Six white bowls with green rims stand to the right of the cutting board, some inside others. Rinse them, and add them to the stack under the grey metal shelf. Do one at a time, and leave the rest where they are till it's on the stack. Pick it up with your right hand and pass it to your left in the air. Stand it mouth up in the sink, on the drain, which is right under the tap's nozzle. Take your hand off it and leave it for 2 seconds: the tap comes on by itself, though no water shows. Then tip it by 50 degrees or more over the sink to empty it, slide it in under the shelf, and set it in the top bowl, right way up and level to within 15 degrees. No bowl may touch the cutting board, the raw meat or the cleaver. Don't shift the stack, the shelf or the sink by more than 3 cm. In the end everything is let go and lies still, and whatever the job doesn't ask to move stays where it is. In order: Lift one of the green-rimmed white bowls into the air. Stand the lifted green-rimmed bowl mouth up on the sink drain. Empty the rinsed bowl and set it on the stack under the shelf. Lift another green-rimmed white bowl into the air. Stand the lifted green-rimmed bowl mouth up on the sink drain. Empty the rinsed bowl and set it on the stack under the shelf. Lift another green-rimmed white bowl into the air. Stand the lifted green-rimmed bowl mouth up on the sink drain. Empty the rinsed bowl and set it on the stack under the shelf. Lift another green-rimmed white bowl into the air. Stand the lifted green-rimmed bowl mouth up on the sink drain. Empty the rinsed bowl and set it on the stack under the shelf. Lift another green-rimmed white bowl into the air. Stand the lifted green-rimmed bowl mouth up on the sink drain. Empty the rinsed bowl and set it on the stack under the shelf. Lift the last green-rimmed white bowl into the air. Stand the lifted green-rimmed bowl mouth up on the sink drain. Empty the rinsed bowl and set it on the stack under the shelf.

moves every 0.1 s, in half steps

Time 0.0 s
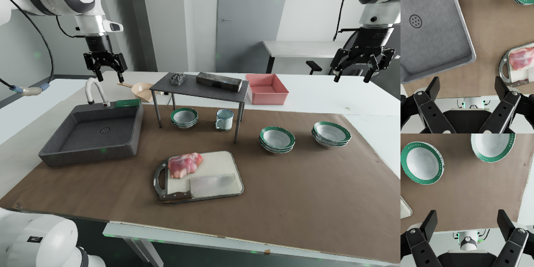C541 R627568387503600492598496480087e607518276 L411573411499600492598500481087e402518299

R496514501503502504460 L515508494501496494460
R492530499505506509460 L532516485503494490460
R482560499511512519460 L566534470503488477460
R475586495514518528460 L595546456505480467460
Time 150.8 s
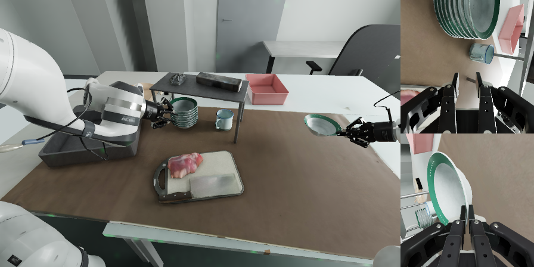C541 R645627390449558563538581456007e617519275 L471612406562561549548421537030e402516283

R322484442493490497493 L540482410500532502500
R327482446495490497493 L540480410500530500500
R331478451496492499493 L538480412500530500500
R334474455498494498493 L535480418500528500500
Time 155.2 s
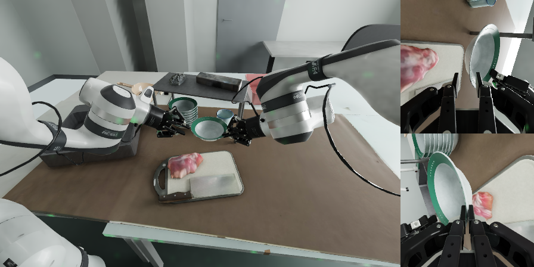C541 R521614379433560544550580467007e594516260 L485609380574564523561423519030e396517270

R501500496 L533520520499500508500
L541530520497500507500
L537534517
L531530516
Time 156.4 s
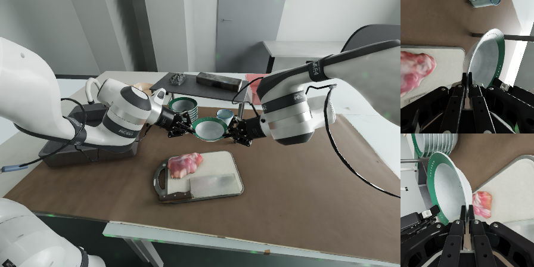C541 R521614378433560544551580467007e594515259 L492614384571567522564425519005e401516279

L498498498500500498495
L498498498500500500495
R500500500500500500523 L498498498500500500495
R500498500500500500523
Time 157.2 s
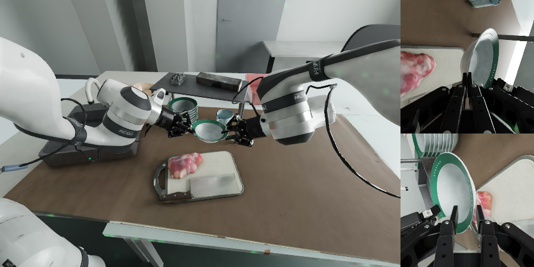C541 R521613378433560544551580468030e594515258 L491614384571567522564425519004e401516278

R541474474 L422502519500488500497
R563464461 L389502528502484498497
R589450443 L350498536502480498497
R605438430 L329496536501478496497
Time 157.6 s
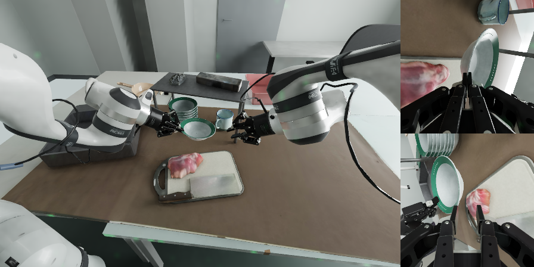C541 R528608374433561543551580467030e596515249 L476616390568567529562426526004e399516277

R607436426 L319494532501478496497
R601440427 L318494528501480496497
R580456440 L320496526501480496497
R564468453 L322496527501480496497
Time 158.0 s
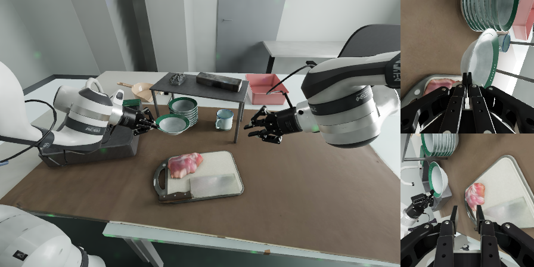C541 R540599366433560543551580468030e599518231 L449617398564565540556424534004e396517273

R542486472 L322498527500480498497
R528496486 L324500529500482498497
R518502495 L325500531500482498497
R514504500 L325502533500482498497
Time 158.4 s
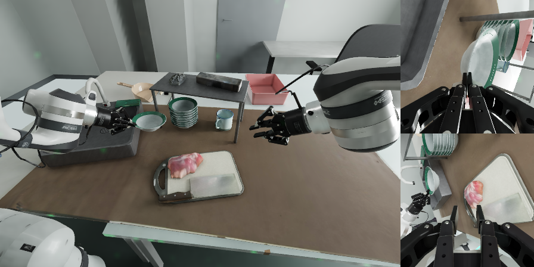C541 R543598362433560544551580468030e600519225 L422617403559564549550423540004e394517272

R514504502 L326502539500482498497
R512502502 L325506547500482498497
R512502502 L325516551498482500497
R508500501 L324522555496482501497
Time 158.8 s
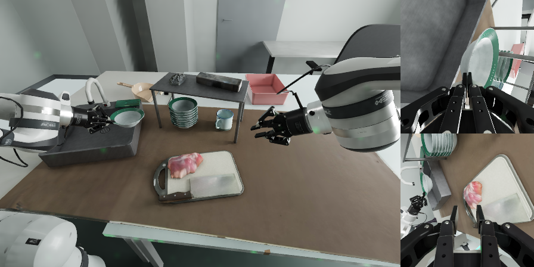C541 R544598363433560544550580467030e599519225 L396617409553562558542421545004e392517276

R504500501 L332536556494482501497
L338546557494484501497
L351560558496486501497
L361570560498486500497
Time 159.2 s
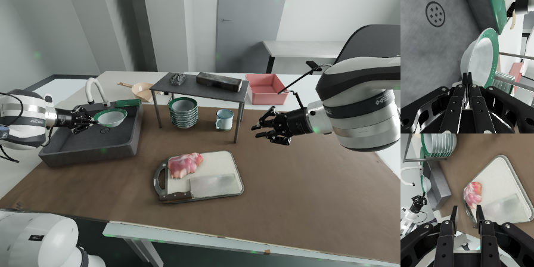C541 R545598363433560544550580467030e599519225 L372622416546563563538422550004e391517289

L373580560498486500497
L383588561496488501497
L407590554494492501497
L426592547490496503497
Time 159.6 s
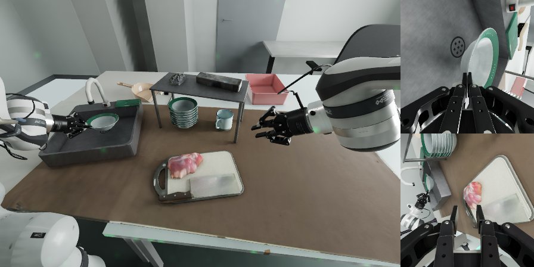C541 R545598363433560544550580467030e599519225 L357634422540565565535424555004e390521306

L450576533492500503497
L467558525
L480536517
L485530506
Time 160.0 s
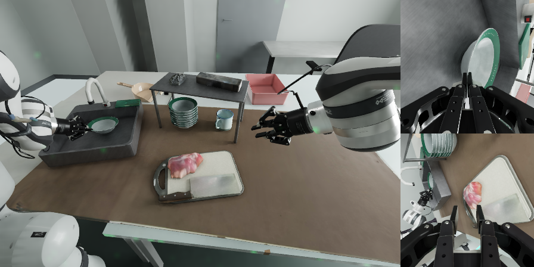C541 R545598363433560544551580467030e599519225 L354641427539566564535425556004e389525315

L486528500
L487528496
L487526496
L487526496
L487526496
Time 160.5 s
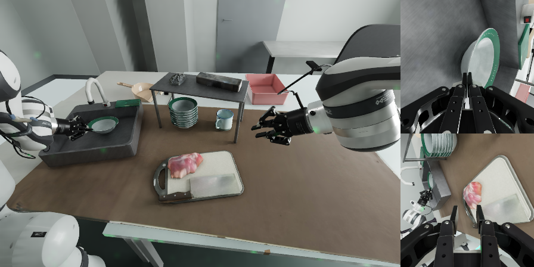C541 R545598363433560544551580467030e599519225 L353641427539566564535425556004e389525316

L487526496
L487526496496502501526
L489524495496500501526
L492522497494500503526
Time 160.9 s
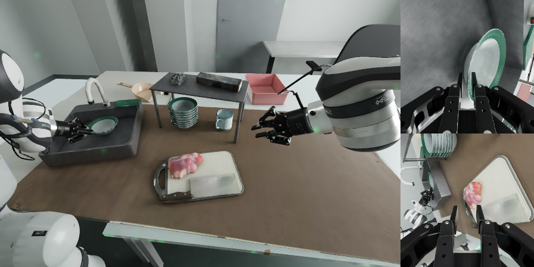C541 R545598363433560544551580467030e599519225 L352646425540567563535426557022e389526318

L499504504498500500514
L498476502500500502500
L497462492498500502500
L493452477494500503500
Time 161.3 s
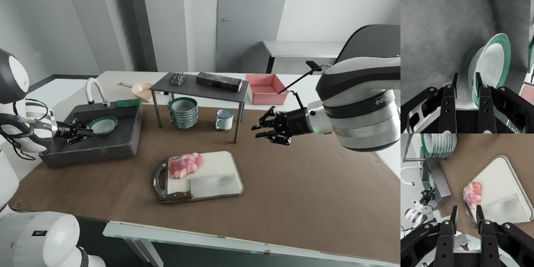C541 R545598363433560544551580467030e599519225 L350647426539568562537427557030e388527320

L489442463490500503500
L490436459492498503500
L492436459494498501500
L503450463
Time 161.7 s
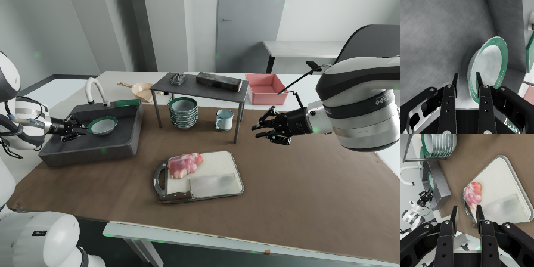C541 R545598363433560544551580467030e599519225 L347641424537571560539430560030e388525316

L511466466
L514476472
L516482473
L513480480
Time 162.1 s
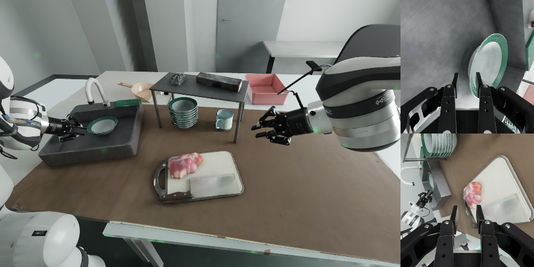C541 R545598363433560544551580467030e599519225 L347640422537572558539431561030e388524313

L510480486
L507484493
L504490499
hold
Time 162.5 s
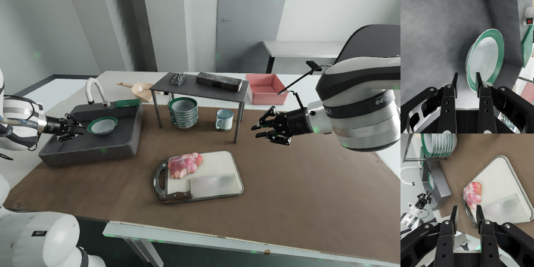C541 R545598363433560544551580467030e599519225 L348637420538571559538430561030e389522310

L499504504
L499506504
L497506505
L496506503
L494506503
L494506503
L496506503
L497506505
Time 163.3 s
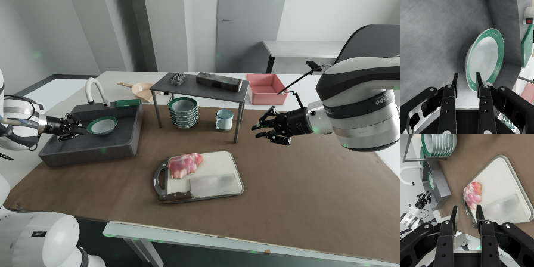C541 R545598363433560544551580467030e599519225 L348637420537572559538430561030e389522309

L497504505
L497502505
L497500507
L497498507
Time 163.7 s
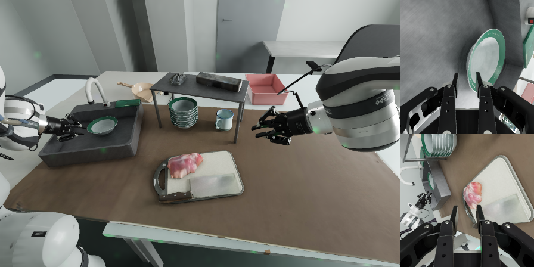C541 R545598363433560544551580467030e599519225 L348638420537572559538431561030e389523310

L499498504
hold
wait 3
L509510505504500497500
L516520510507500495500
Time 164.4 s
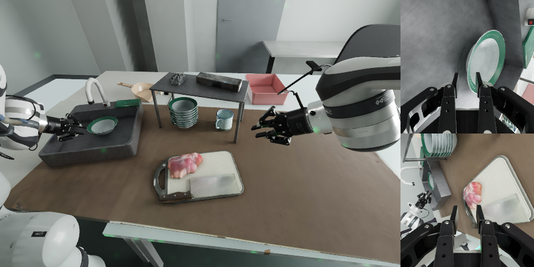C541 R545598363433560544551580467030e599519225 L348638420537572559538431561030e389523311

L525530517513500492500
L530536524519500489500
L527534522517500490500
L519526520517500492500
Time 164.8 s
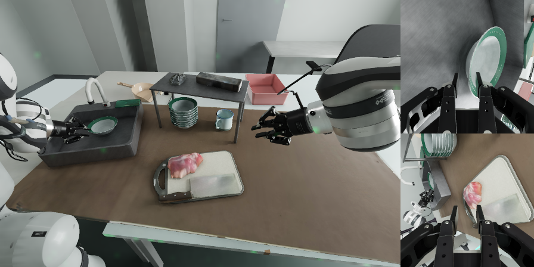C541 R545598363433560544551580467030e599519225 L352643423540567562535426558030e389525315

L510512515513500494500
L504500512512500496500
L499492510510500497500
L497490510510500499500
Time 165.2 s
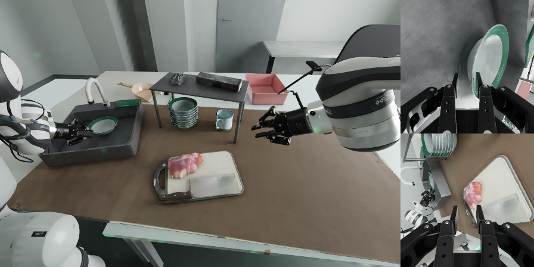C541 R545598363433560544551580467030e599519225 L353645424541566563534425556030e389526317

L497490508510498499500
L499494504508498499500
hold
hold
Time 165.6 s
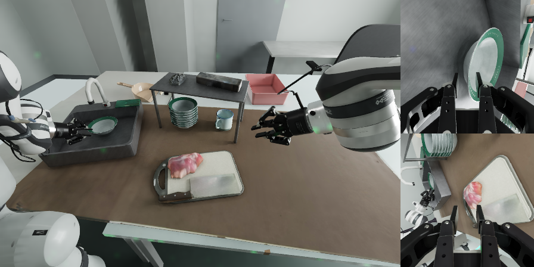C541 R545598363433560544551580467030e599519225 L352644425541563566533422554030e388526317

L504500497500500500470
L504500497500500500470
L504500497500500500472
L501500496500500500487
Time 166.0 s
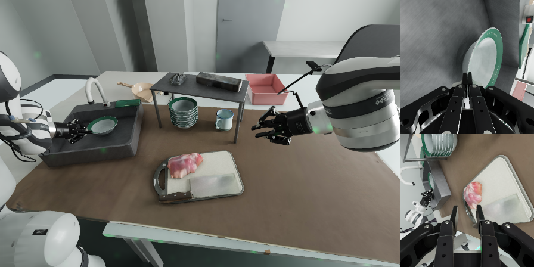C541 R545598363433560544551580467030e599519225 L352644425541563566533422553004e388526317

L501502496
L501502496
L501490490494502503500
L500478486489504506497
L500452474480508513496
L499426464468510519497
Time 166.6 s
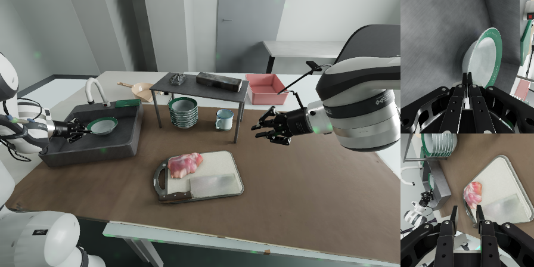C541 R545598363433560544551580467030e599519225 L353642423542567562537426556004e388525314

L497412462460510528497
L497406464456510534497
L496414470457510540497
L493424479460510542497
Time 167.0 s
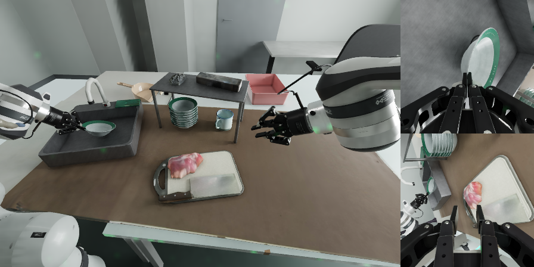C541 R545598363433560544551580467030e599519225 L353631416533585540554448567003e390520304

L488436484460508544497
L486442488458508544497
L488444488458510544497
L488442488456510545497
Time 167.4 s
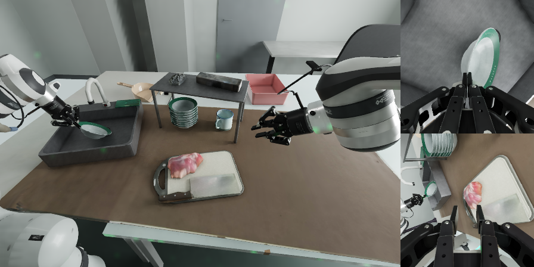C541 R545598363433560544551580467030e599519225 L352625412516597517567477570003e391519301

L486440488456510547497
L482440488456510547497
L481444495462508544497
L478452499466506543497
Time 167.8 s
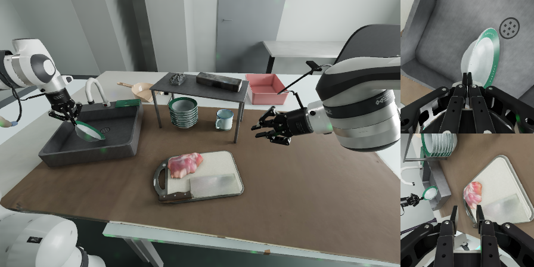C541 R545598363433560544551580467030e599519225 L352619408497600495575505566003e393519302

L477462505473504536497
L477470509478502531497
L478476513487498524497
L476478514495496519497
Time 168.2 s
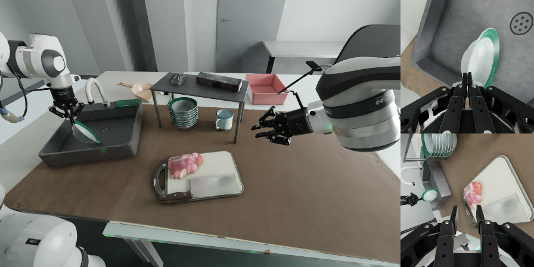C541 R545598363433560544551580467030e599519225 L352617407487598485576519561003e394520306

L478480513498496514497
L479478511498494514497
L486478512503496508497
L492478515508496503497
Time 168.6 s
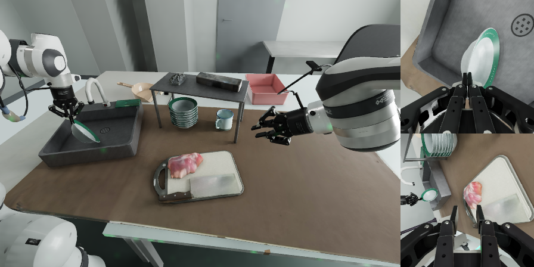C541 R545598363433560544551580467030e599519225 L351616408486598485576520562003e394521306

L509484519516500488497
L521488519525502476497
L535488521537504460497
L543486516544506451497
